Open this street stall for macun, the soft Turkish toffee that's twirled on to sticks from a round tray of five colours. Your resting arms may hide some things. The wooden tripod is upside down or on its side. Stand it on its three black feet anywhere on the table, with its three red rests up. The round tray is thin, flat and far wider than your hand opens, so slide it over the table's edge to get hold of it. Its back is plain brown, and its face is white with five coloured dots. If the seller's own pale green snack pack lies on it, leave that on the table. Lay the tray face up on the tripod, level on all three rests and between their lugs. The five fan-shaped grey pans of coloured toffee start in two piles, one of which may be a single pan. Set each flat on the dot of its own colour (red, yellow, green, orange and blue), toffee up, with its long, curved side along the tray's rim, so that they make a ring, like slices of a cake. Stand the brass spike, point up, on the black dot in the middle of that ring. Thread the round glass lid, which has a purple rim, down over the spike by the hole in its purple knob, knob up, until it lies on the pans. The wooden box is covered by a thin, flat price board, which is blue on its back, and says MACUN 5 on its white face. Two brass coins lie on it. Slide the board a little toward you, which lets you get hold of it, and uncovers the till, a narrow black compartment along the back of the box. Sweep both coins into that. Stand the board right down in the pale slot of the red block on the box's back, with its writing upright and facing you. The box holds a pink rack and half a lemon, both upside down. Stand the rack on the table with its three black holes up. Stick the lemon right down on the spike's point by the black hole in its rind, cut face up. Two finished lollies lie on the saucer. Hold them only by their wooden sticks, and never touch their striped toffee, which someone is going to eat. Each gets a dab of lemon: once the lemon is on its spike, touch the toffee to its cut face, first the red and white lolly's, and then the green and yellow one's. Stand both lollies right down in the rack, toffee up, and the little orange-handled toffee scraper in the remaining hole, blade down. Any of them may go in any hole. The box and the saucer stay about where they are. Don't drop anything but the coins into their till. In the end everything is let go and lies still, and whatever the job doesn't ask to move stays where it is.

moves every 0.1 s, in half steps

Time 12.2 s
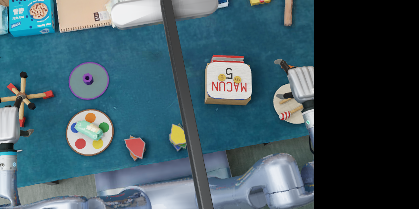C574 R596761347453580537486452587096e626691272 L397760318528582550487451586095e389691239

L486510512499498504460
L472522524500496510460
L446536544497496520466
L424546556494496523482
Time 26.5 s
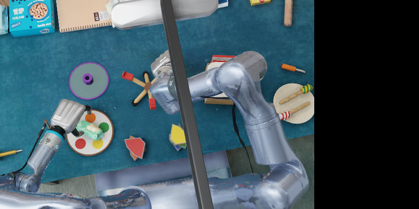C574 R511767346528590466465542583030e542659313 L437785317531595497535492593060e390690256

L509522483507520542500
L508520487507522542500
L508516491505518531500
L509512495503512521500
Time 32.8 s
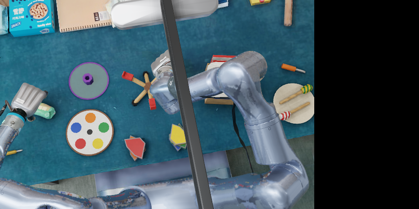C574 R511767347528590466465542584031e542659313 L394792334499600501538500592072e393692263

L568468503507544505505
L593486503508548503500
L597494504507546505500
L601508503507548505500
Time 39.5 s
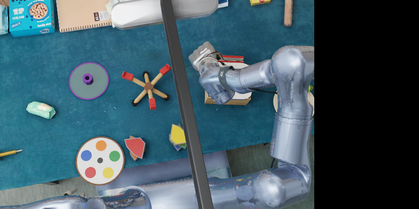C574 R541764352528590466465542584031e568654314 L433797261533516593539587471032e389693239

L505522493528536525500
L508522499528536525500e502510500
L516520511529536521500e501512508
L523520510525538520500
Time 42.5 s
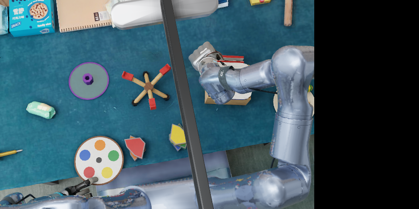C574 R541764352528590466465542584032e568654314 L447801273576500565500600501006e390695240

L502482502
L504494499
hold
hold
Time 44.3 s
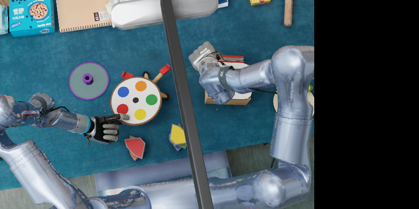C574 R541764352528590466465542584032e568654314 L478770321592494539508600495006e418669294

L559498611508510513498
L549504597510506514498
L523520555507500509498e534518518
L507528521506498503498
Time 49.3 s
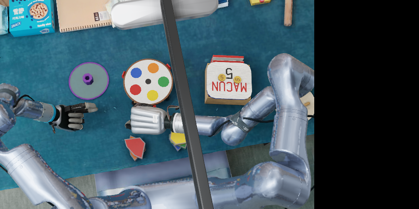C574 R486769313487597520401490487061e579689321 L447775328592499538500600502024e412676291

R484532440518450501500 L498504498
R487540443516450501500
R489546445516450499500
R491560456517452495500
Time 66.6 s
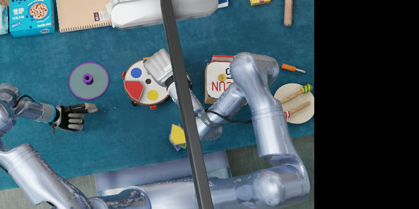C574 R499764352489599508435487575063e557680322 L447776328592500538500600502026e412677291

R519504448505446495500
R518508440503444496500
R520510440503446496500
R523514437503446494500
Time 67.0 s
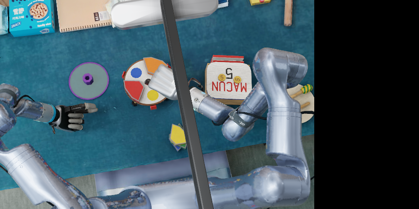C574 R502765339488599505411487543063e569676321 L447776328592500538500600502026e412677291

R523516437505446495500
R525520437505446495500
R525524437503446494500
R526526443505446495500
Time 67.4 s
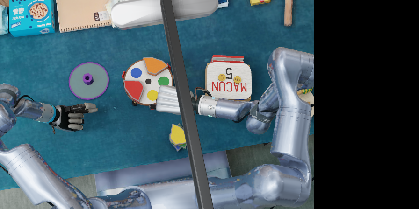C574 R506769325489599502401488506063e576675320 L447776328592500538500600502026e412677291

R525528445505446495500
R525530447505446493500
R522530451505444493500
R517528458503444494500
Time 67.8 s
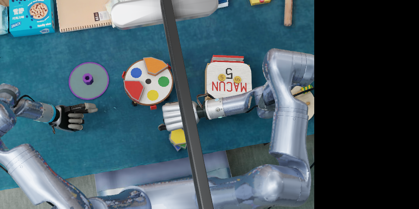C574 R512776314493600500406494467063e573676321 L447776328592500538500600502026e412677291

R516530462503446492500
R511522471503458494500
R507514481503470496500
R502506490500486500500
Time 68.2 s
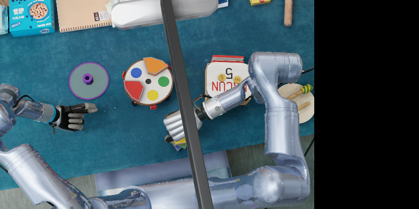C574 R514781309498600500417498444063e567679322 L447776328592500538500600502026e412677291

R499500496
R498496498
hold
hold
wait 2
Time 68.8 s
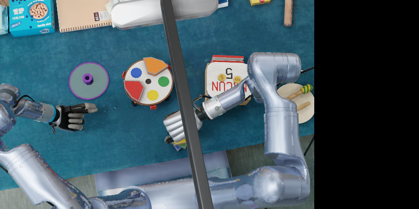C574 R514781309497600500418498443064e566679322 L447776328592500538500600502026e412677291

hold
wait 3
R503506496502492498500
R503512492501482496500
R504522488501476494500
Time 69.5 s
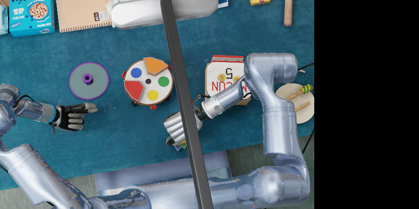C574 R515782308499600500422499437064e564680322 L447776328592500538500600502026e412677291

R504530488503474496500
R504536490500486498500
R501538496
R500534498
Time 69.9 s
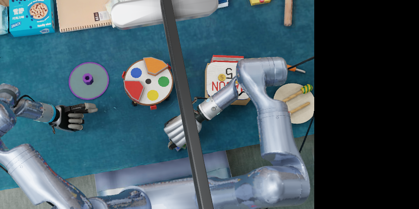C574 R516789306500600501428501430064e562686322 L447776328592500538500600502026e412677291

R498526500
R498514500500500500475
R498506500500500500475
R498502500500500500489
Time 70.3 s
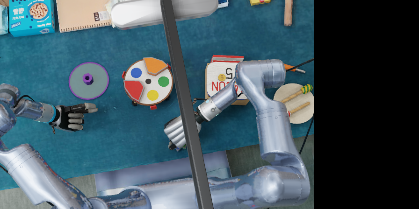C574 R516791306500600501428501430055e562689322 L447776328592500538500600502026e412677291

R498502500500500500491
R498502500500500500491
R498502500500500500491
R498490500
R498478500
R495466505500506500490
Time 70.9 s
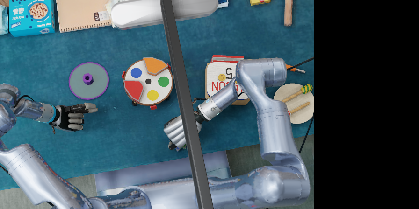C574 R515788306500600500428500431055e562686322 L447776328592500538500600502026e412677291

R491462507502514500490
R477458514504530503490
R470456521503542505490
R469456527503546505490
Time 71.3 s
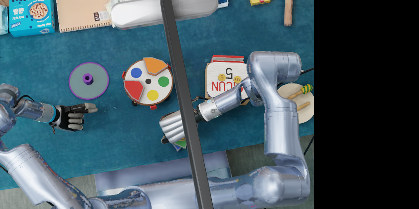C574 R511780308498600503417500445055e566677322 L447776328592500538500600502026e412677291

R471460530503546505490
R478470525502534502490
R487480518498526502490
R494492511500514500490
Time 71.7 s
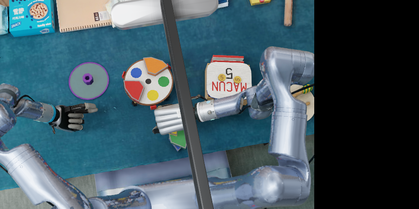C574 R506774313496600505405498468055e572672321 L447776328592500538500600502026e412677291

R499498504
hold
hold
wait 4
R494494509500508502490
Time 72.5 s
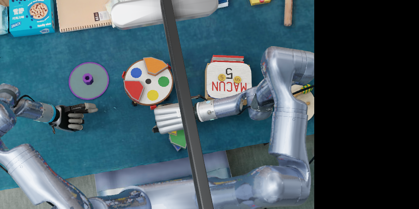C574 R506774314496600505405498469055e572672320 L447776328592500538500600502026e412677291

R489486516499516504490
R481474531499532508490
R472466544498546510490
R471464554496552510490
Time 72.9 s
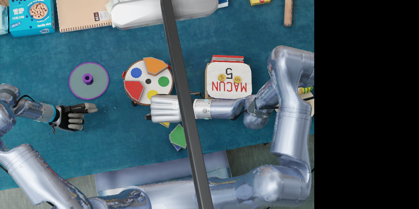C574 R501768322492599508400493494055e575672320 L447776328592500538500600502026e412677291

R472466556494554511490
R474468561492556513490
R474472557490558513490
R477478553490558509490
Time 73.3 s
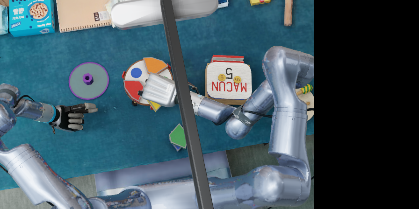C574 R496761335488599507407487535055e571675321 L447776328592500538500600502026e412677291

R480486549489556506490
R485494540489556504490
R487496530489558502490
R491504517490558498490
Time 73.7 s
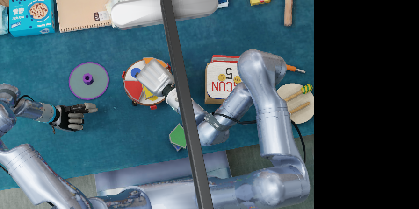C574 R494760342488599504426489566055e558679322 L447776328592500538500600502026e412677291

R496508510490558496490
R502516490489556492490
R505520481489556490490
R506522477493544491490
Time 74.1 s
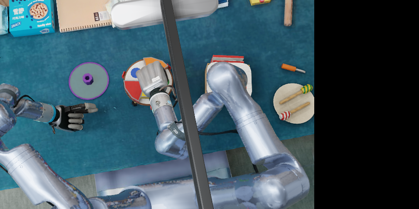C574 R494764341495600500462498592055e539687318 L447776328592500538500600502026e412677291

R508522479495532491490
R504526488499516496490
R501530496
R502528502
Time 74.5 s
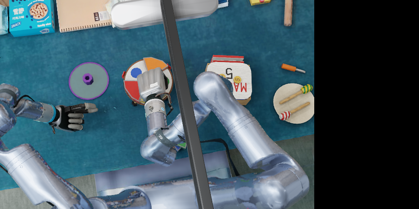C574 R494769339498600499471500596055e533692314 L447776328592500538500600502026e412677291

R502526502
R500520500
R500518500
R500510500
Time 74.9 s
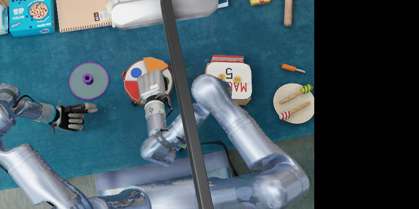C574 R494772339498600500472500596055e532695314 L447776328592500538500600502026e412677291

R502504500
R502504500
R502504500
R502504498
R502504498
R502504498
R502504498
R502504498
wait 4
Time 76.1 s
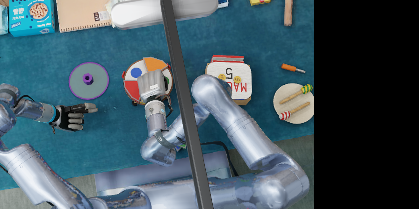C574 R494773339497600500471499596055e532695314 L447776328592500538500600502026e412677291

R502502500498500500520
R502502500498500500520
R500502500498500500509
R498496502
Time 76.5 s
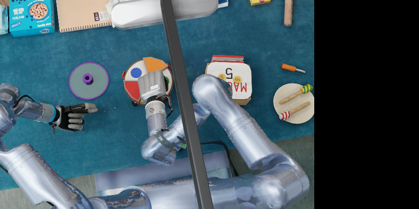C574 R495774339498600498471501596063e533695314 L447776328592500538500600502026e412677291

R500496502
R500496502
R499482504
R499468504
R500452512504496501500
R501446516504490501500
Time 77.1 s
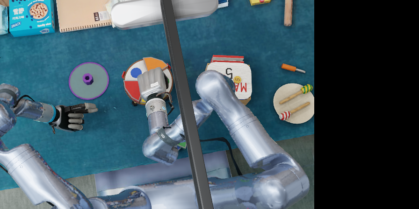C574 R495769339498600498470501595063e534692315 L447776328592500538500600502026e412677291

R504452539508472503500
R505464554509456506500
R513474543509448508500
R514480525507444507500
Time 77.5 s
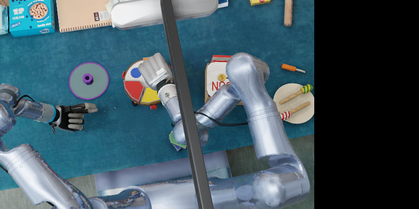C574 R496761347493600503441494580063e554681321 L447776328592500538500600502026e412677291

R517490497505444507500
R518496477503446507500
R522508451503450505500
R525514437503454505500
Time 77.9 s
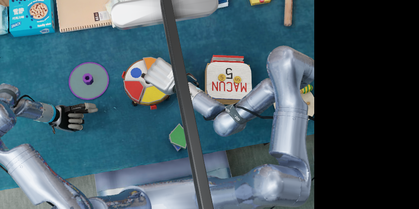C574 R499761341487599501416488553063e576677320 L447776328592500538500600502026e412677291

R523526421501454504500
R528532417504456503500
R533544412504456499500
R534552414505456497500
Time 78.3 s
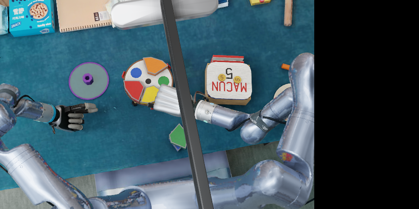C574 R505769322485599497404486524063e589682317 L447776328592500538500600502026e412677291

R535560423505456493500
R535566433508456489500
R528552454508464491500
R519540471505474493500
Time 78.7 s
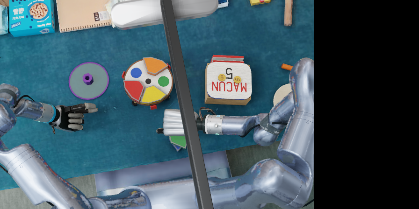C574 R511781310492600497400492497063e592686316 L447776328592500538500600502026e412677291

R508518491505486497500
R502504498502496498500
R498498502
hold
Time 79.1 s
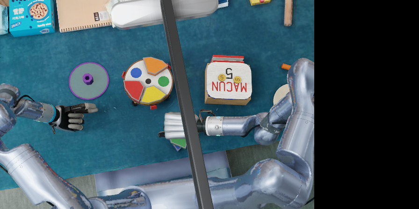C574 R512782308493600497400493494063e591687316 L447776328592500538500600502026e412677291

R499498504
hold
R499498504
R497498504
R497498504
R499498504
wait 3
R504510501505492497500
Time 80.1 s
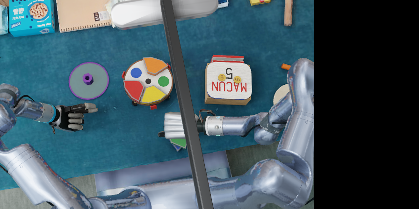C574 R512782309494600498400493493063e590687316 L447776328592500538500600502026e412677291

R511522498505484493500
R515538492506480491500
R515546492506476489500
R509546493503486492500
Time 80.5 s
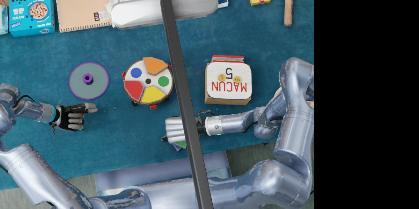C574 R515790308500600500402500480063e587689318 L447776328592500538500600502026e412677291

R500542498
R501534496
R500524498
R498510500500500502476
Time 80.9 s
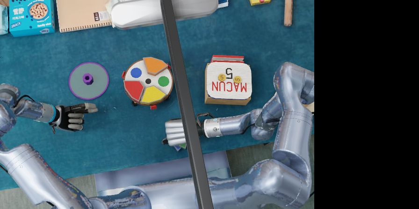C574 R515797307501600501402501479060e586694318 L447776328592500538500600502026e412677291

R498502500500500502476
R498498500500500502489
R498498500500500500491
R498498500500500500491
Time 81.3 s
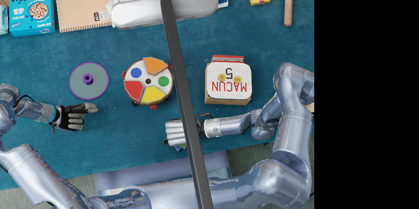C574 R515797307501600501402501479055e586694318 L447776328592500538500600502026e412677291

R498498500500500500491
R498484502
R498470502
R498446512504502503490
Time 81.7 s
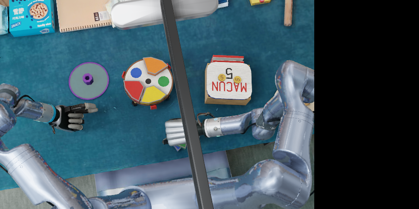C574 R515792307501600501402501479055e586690318 L447776328592500538500600502026e412677291

R501432518504502503490
R495412542505506505490
R490398563507510507490
R486416562505510507490
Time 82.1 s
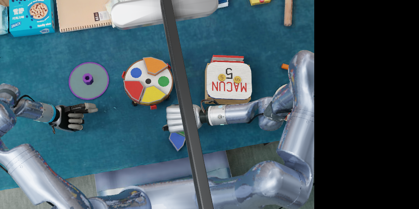C574 R515776316498600503401499484055e588676317 L447776328592500538500600502026e412677291

R485444554503506505490
R489472529
R494488513
R496496501
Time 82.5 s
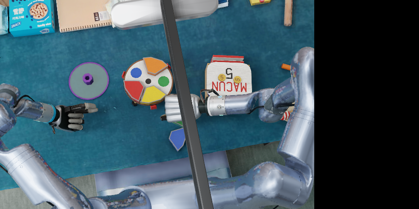C574 R513771321497600504401498486055e586670316 L447776328592500538500600502027e412677291

R498496502
R498496502
R498496502
R498496502
R498496502
R498496502
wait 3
R493490515500502502490
R491482531498504502490
R481468564498508502490
R473460589498512502490
